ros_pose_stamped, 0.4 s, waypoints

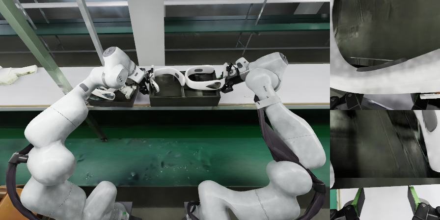R 650 -394 540, 42 54 -73, 90 -13 42, 79. L 634 54 533, 34 -39 -86, -94 -9 -33, 79. Camera -46 -66 1078, 66 2 -75, 1 -100 -2
right_pose: {position: {x: 0.6496, y: -0.3936, z: 0.5399}, orientation: {x: -0.657, y: -0.659, z: -0.363, w: 0.046}}
right_gripper: {position: 0.0793}
left_pose: {position: {x: 0.6342, y: 0.0542, z: 0.5329}, orientation: {x: 0.689, y: -0.674, z: 0.266, w: 0.022}}
left_gripper: {position: 0.0785}

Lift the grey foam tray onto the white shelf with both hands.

right_pose: {position: {x: 0.7002, y: -0.3491, z: 0.5352}, orientation: {x: -0.632, y: -0.677, z: -0.366, w: 0.089}}
right_gripper: {position: 0.0784}
left_pose: {position: {x: 0.6901, y: 0.0123, z: 0.5460}, orientation: {x: 0.668, y: -0.681, z: 0.295, w: 0.052}}
left_gripper: {position: 0.0790}
